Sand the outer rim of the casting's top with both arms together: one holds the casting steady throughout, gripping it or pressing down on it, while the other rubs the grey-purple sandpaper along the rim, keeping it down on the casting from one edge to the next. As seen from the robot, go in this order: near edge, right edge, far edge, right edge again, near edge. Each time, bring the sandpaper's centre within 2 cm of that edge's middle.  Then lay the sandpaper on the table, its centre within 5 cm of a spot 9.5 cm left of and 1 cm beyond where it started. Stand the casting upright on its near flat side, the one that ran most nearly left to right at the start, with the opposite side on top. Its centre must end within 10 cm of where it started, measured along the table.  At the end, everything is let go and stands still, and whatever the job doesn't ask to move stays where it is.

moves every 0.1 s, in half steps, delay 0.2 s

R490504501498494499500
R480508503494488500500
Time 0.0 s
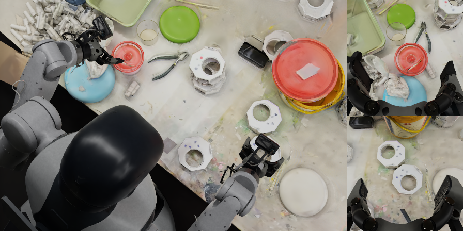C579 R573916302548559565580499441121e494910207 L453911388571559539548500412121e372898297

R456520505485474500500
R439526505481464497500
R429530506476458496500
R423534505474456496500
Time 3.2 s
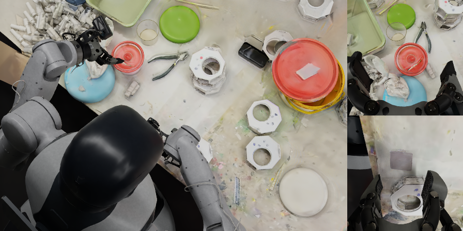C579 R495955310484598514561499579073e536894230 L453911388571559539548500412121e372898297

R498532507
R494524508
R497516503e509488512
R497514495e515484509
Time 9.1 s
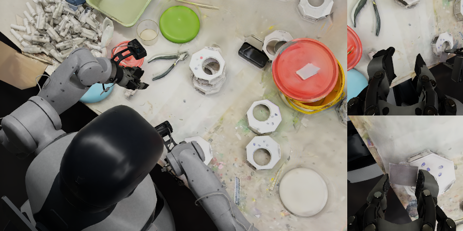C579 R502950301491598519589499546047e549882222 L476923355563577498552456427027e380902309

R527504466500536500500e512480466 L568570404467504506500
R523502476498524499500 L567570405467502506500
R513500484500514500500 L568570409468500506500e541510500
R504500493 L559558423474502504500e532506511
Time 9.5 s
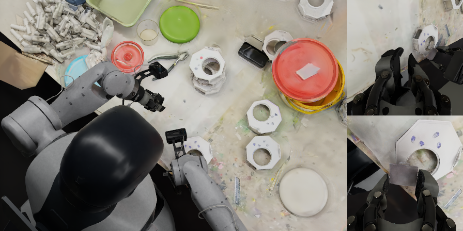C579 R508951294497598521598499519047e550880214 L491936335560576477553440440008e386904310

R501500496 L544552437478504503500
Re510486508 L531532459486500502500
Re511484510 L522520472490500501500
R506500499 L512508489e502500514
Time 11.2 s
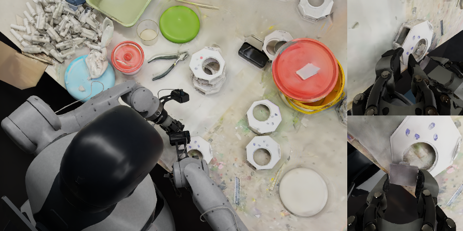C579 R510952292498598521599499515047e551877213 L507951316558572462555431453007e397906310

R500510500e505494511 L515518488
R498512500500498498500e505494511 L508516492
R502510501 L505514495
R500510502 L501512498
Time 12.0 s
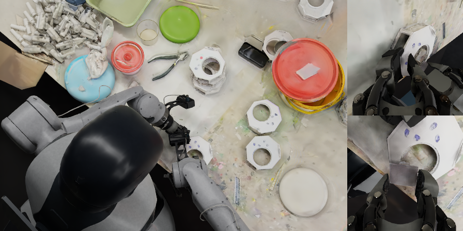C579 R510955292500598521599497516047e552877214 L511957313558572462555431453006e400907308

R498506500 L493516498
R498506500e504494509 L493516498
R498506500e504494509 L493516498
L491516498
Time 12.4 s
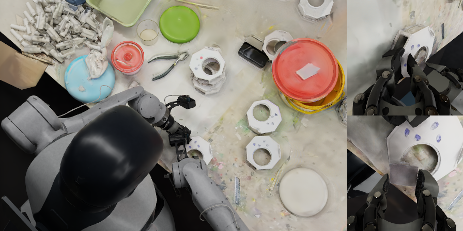C579 R510956292499598521599497516047e552877215 L512957313559571462554430453005e401907308

L491514498
L491514498
L491516498
L491516498
L491514498
L491514498
L491516498
L491516498
L491514498
L491514498
L491514498
R511500493496500499500 L491516498
R522498488492500500500 L491516498
R530498486490502501500 L491514498
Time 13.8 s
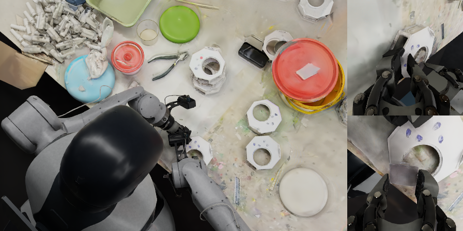C579 R510957292499598520599497516047e552876215 L512957313559571462554430453004e401907308

R534496489490502502500 L491514498
R534496495495500503500 L491514498
R537496501 L491516498
R536498503499502502500 L491516498
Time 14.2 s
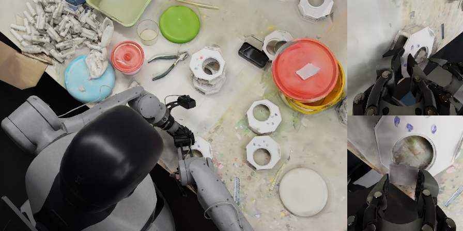C579 R515957290498599514599500517047e553874215 L512957313559571462554430453004e401907308

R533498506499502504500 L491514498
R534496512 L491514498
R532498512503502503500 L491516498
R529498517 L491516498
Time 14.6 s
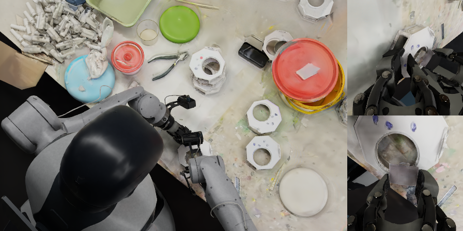C579 R521957290495599513599503516047e554872213 L512957313559571462554430453004e401907308

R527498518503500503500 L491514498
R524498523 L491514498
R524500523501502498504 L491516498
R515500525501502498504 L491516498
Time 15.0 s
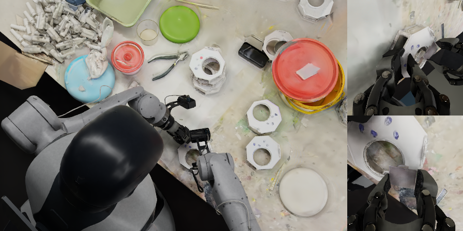C579 R526956294493599515599505516043e555871213 L512957313559571462554430453004e401907308

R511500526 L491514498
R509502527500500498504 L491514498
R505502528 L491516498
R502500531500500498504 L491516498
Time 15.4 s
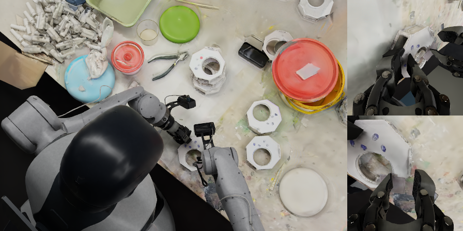C579 R529956299494599516599503516036e555872217 L512957313559571462554430453004e401907308

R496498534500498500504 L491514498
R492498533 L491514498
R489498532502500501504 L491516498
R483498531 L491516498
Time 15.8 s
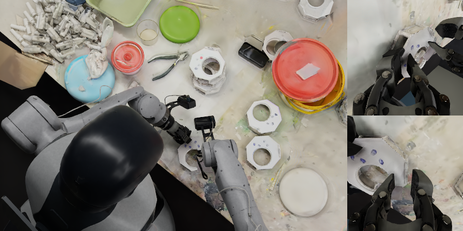C579 R530957305495599515599502516028e554873222 L512957313559571462554430453004e401907308

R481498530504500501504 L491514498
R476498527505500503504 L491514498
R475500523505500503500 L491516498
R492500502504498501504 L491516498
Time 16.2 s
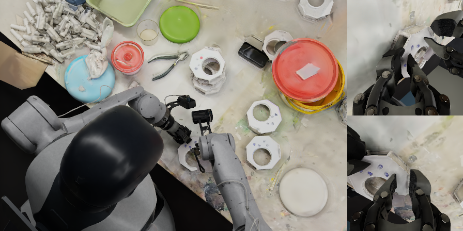C579 R527957311495598517599503515021e553874227 L512957313559571462554430453004e401907308

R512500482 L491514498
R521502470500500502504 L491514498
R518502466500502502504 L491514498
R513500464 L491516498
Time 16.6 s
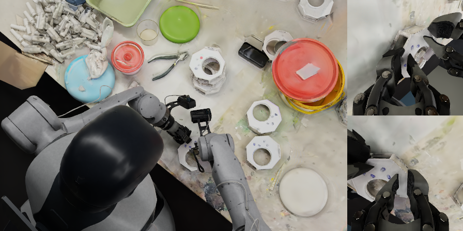C579 R527957311494598520599503516014e553874225 L512957313559571462554430453004e401907308

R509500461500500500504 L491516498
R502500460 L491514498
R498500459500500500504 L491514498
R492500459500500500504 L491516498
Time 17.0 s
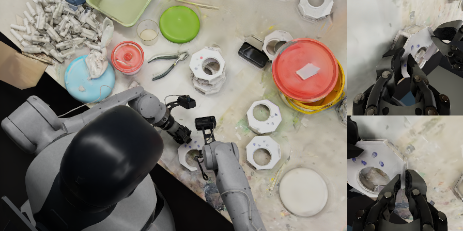C579 R530957304494598520599503516006e554873219 L512957313559571462554430453004e401907308

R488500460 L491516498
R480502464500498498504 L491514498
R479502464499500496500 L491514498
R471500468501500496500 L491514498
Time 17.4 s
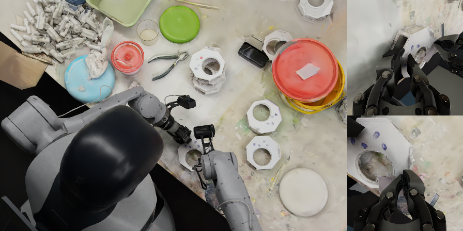C579 R529956297495598521599502516000e554871212 L512957313559571462554430453004e401907308

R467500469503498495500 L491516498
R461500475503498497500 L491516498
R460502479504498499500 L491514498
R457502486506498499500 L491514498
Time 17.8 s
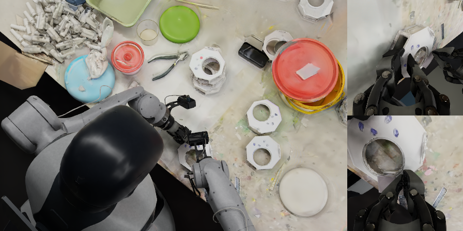C579 R524956292499597523599497515000e554871209 L512957313559571462554430453004e401907308

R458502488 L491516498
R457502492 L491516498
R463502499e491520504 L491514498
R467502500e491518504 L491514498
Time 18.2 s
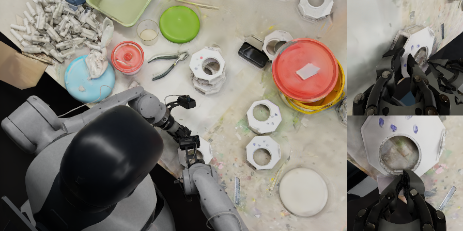C579 R518956291501597526599495515000e553873208 L512957313559571462554430453004e401907308

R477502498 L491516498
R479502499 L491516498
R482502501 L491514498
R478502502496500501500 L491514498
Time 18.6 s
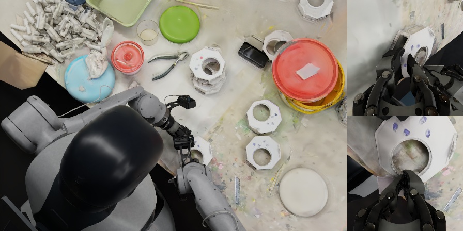C579 R514956291501597526599495515000e552875209 L512957313559571462554430453004e401907308

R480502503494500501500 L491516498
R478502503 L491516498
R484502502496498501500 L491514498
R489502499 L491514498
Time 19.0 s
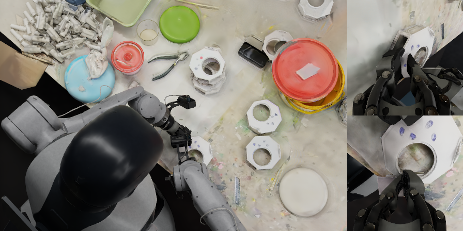C579 R511956292501597524599495515000e551877212 L512957313559571462554430453004e401907308

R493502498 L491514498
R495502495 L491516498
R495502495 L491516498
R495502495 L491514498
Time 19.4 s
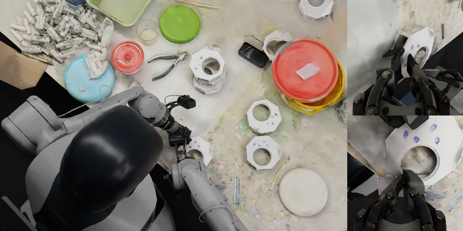C579 R510956293501597523599496516000e551877214 L512957313559571462554430453004e401907308

R495502497 L491514498
R497502497 L491514498
R497502497 L491516498
R497502497 L491516498
R497502497 L491514498
R497502497 L491514498
R497502497 L491516498
R497502497 L491514498
R497500497500500500490 L491514498
R497498497 L491516498
R497496497 L491516498
R500496498 L491514498
R502494500 L491514498
R504492501 L491514498
R504490501 L491516498
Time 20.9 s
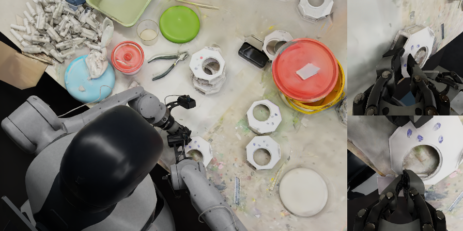C579 R509956292500597523599496516000e551877214 L512957313559571462554430453004e401907308

R505488505 L491516498
R505486505 L486502503
R506484507 L483488506
R506468509502502500517 L464470528
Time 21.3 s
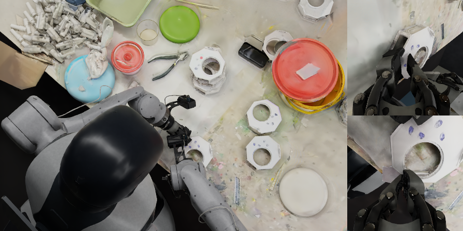C579 R509955291500598522599496516000e552877213 L512957313559571462554430453004e400907309

R509452510502502500517e514476507 L452456547
R512450514504500499540e517472508 L439452567
R514456513503500497536 L431450571
R511474510501500498524 L440458563e443482545
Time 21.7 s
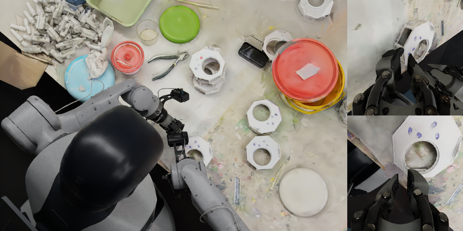C579 R509950292499598522599497516020e553875214 L504951319558572461555431453006e396906312

R506486509502500500507 L449468552e448480546
R504492507 L466480536
R506494507 L477486522
R506494507e508486506 L489494507e481490515
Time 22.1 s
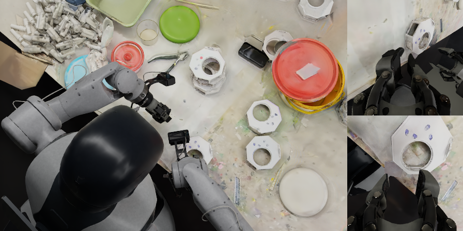C579 R510946292500598522599497517049e554872215 L494943330558572462555431453006e387903319

R506494507e508486506 L495498503e485492514
R505496503
hold
hold
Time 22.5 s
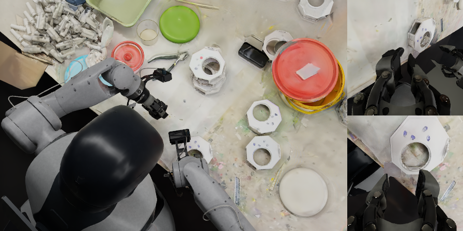C579 R511945293500598522599496516049e555871215 L492942332558572462556431453006e384902322

hold
hold
hold
hold
hold
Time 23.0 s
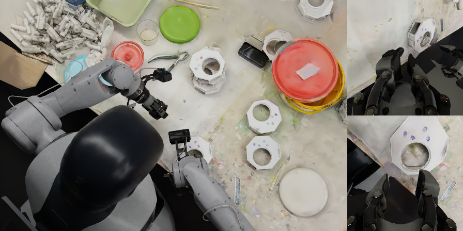C579 R511945293500597522599496516049e555871216 L492941332558572462555431453006e384902322

R512502505494500500500
R523504509489500499500
R548508525479502497500
R566512533467502498500
R569510542470502497505e505474585
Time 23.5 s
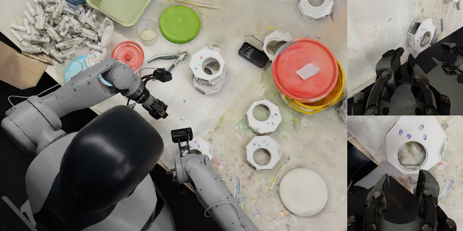C579 R514947293500599515599497516049e555870219 L492941332558572462555431453006e384902322

R559508539474502496505e504468580
R543506524483500496500
R527502518489500497500
R510502506e502482522
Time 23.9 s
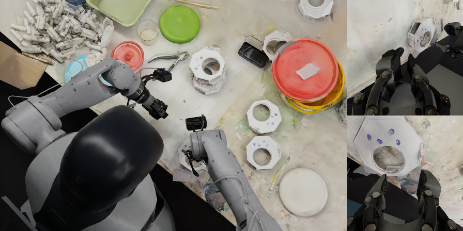C579 R525949299501600495599500515054e556866232 L492941332558572462555431453006e384902322

R501500506e503484514
R503498503
hold
hold
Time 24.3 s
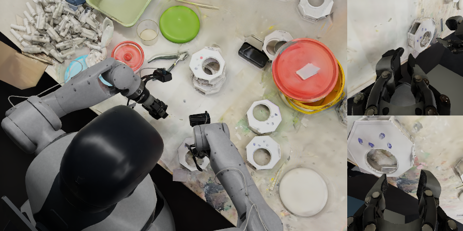C579 R528949300502600491599500516054e556864237 L492941332558572462555431453006e384902322

hold
R500522500500496500500
R500540500
R499536496
R497530497e501490512
R498528500500498502500e502486514
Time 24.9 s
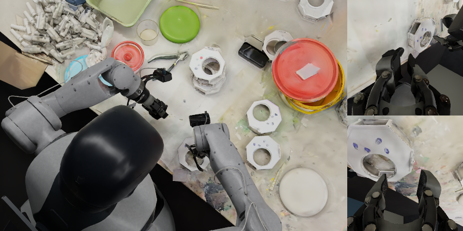C579 R528953300502600491599499517054e555865237 L492941332558572462555431453006e384902322

R504522499
R502518500
R498518500
R498518499
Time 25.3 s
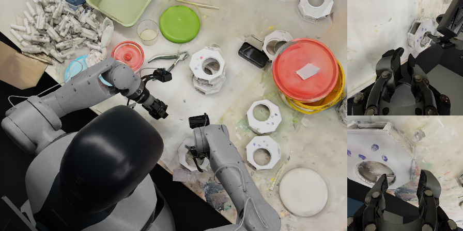C579 R528958300502600491598500518054e555864239 L492941332558572462555431453006e384902322

R498516499e499492511
R498514499e501490512
R502510500
R500510502
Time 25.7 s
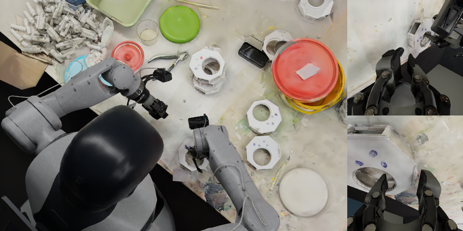C579 R528961300501600491598500518054e555865240 L492941332558572462555431453006e384902322

R500508500500500500460
R498504499500500500460
R498502499500500500460
R498502499500500500462
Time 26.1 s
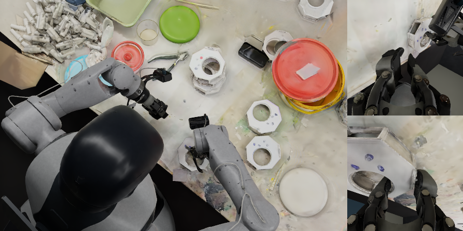C579 R528963300502600491598500518041e555864241 L492941332558572462555431453006e384902322

R498502499500498500462
R498502499500498500462
hold
hold
